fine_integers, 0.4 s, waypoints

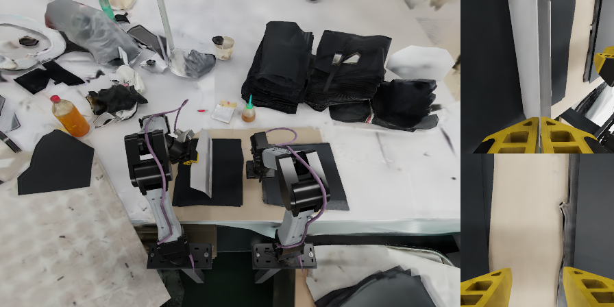R 313 -103 60, 22 5 -97, 7 -100 -3, 39. L 336 138 128, -5 -64 -77, -1 -77 64, 0. Camera -151 19 1009, 51 -1 -86, 0 -100 1
31261,-10305,6003,-30800,-976,-3452,3949,33552,13783,12844,24505,-309,-621,35

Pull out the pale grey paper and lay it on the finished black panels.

34085,-12936,6169,-30823,-885,-5544,4022,33586,9920,12668,23595,-91,-374,0
